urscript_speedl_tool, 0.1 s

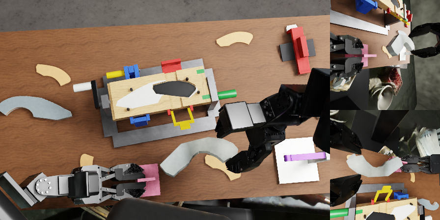R 130 898 92, -44 86 -27, -24 17 95, 54. L -59 969 27, 82 57 8, 10 0 -100, 7. Camera 1266, 0 98 20, 100 0 0

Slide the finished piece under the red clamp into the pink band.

speedl(in_tool([-0.107, -0.025, 0.168, -0.43, 0.01, 0.02]), a=5) # right
rq_move(134) # right
speedl(in_tool([0.000, 0.000, 0.000, 0.00, 0.00, 0.00]), a=5) # left
rq_move(247) # left
